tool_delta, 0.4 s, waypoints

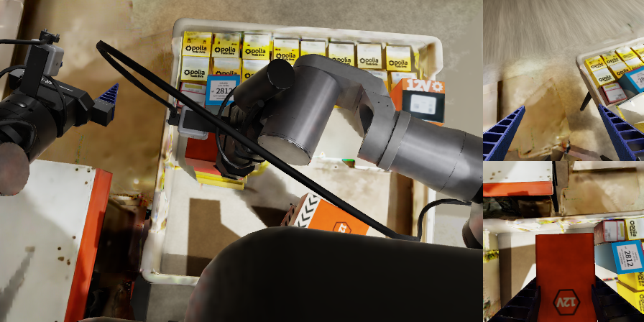R -39 808 218, -46 89 7, 14 0 99, 57. L -261 778 335, 28 60 75, 93 3 -37, 103. Camera 1014, 0 97 23, 100 0 0

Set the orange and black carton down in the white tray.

R478567419499499511460
